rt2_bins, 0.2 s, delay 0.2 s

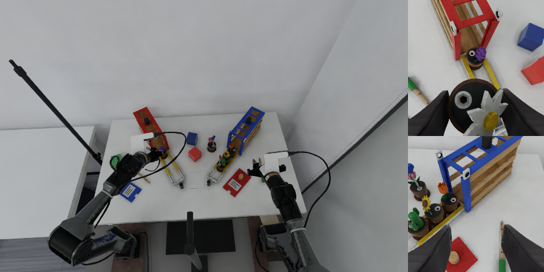R 253 -270 227, 82 7 -56, 9 -100 0, 45. L 309 192 231, 62 -2 -79, 12 -99 12, 45. Camera -150 -37 1032, 56 -1 -83, -4 -100 -2

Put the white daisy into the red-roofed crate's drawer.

0 128 128 128 128 128 128 127 124 104 96 125 128 125 135
